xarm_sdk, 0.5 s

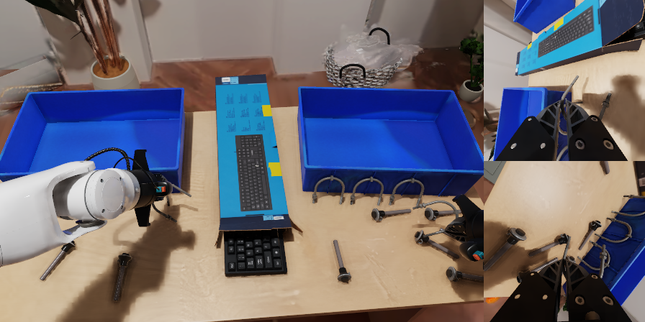R 471 -442 79, 46 14 -88, 68 58 45, 5. L 565 162 105, 60 -31 -74, -79 -5 -61, 5. Camera 81 -5 796, 62 0 -78, 0 -100 0
right.set_servo_cartesian([471.1, -441.5, 79.5, 152.7, 9.8, 125.6])
right.set_gripper_position(52)
left.set_servo_cartesian([564.9, 161.6, 105.1, -140.3, -16.1, -99.0])
left.set_gripper_position(55)

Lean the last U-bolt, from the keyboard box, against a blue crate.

right.set_servo_cartesian([503.5, -469.0, 87.6, 158.2, 25.4, 141.6])
right.set_gripper_position(0)
left.set_servo_cartesian([567.8, 229.4, 111.4, -136.6, -2.3, -115.5])
left.set_gripper_position(0)
